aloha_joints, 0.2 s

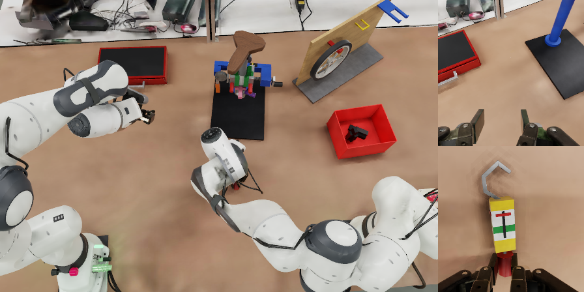R joints -56 -67 110 -110 64 100 23, 224 -55 18, -16 -25 -95, 7 -97 24, 21. L joints 24 -8 -47 -134 142 196 -138, 452 258 241, 55 -33 -77, -52 -86 0, 50. Camera -164 24 1267, 41 -2 -91, -6 -100 -1
[0.419, -0.134, -0.816, -2.340, 2.481, 3.418, -2.416, 0.57, -0.977, -1.164, 1.912, -1.919, 1.116, 1.747, 0.399, 0.24]

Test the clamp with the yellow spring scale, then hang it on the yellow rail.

[0.419, -0.134, -0.816, -2.340, 2.481, 3.418, -2.416, 0.57, -0.972, -1.155, 1.898, -1.921, 1.105, 1.737, 0.399, 0.00]
